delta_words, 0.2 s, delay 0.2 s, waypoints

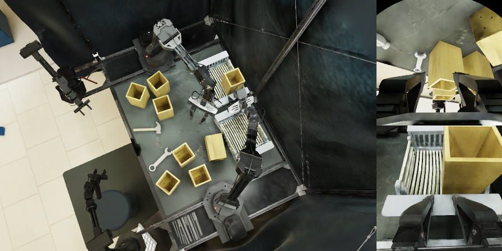R 247 1327 505, -36 54 77, 90 -2 43, 30. L 40 1244 337, -28 80 -53, 88 0 -47, 39. Camera 1426, 0 97 24, 100 0 0

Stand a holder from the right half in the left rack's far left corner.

R left 8 down 12 near 4 tipnear 2 close 1 L left 43 up 2 near 63 cw 7 tipright 1 open 1
